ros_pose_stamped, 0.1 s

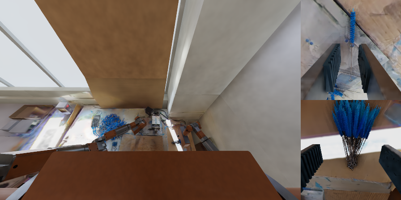R 321 -294 77, 0 0 -100, -100 -10 0, 70. L 425 119 45, 1 1 -100, -67 75 0, 21. Base. Camera 60 0 985, 66 0 -75, 0 -100 -1
right_pose: {position: {x: 0.3212, y: -0.2945, z: 0.0771}, orientation: {x: 0.740, y: -0.672, z: 0.001, w: 0.001}}
right_gripper: {position: 0.0703}
left_pose: {position: {x: 0.4250, y: 0.1187, z: 0.0445}, orientation: {x: -0.357, y: 0.934, z: 0.002, w: 0.007}}
left_gripper: {position: 0.0209}
base: {forward: 0.0000, left: 0.0000, turn_left: 0.000}

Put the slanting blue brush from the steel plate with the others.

right_pose: {position: {x: 0.3212, y: -0.2944, z: 0.0771}, orientation: {x: 0.741, y: -0.671, z: 0.000, w: 0.002}}
right_gripper: {position: 0.0700}
left_pose: {position: {x: 0.4204, y: 0.1175, z: 0.0390}, orientation: {x: -0.355, y: 0.935, z: 0.004, w: 0.002}}
left_gripper: {position: 0.0217}
base: {forward: -0.0001, left: 0.0000, turn_left: 0.000}
